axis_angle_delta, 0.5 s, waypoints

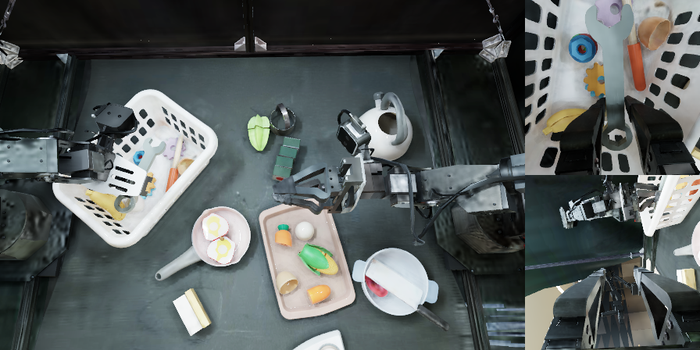R 16 -49 222, 1 100 -3, -8 -3 -100, 31. L 74 223 77, 15 -17 -97, -33 -94 11, 20. Camera -111 -20 701, 30 -1 -95, -1 -100 0

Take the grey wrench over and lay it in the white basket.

right gripper: 3.3
left position: -0.2 -0.4 -2.5; rotation: -0.84 -0.47 -0.28 0.4; gripper: 0.0
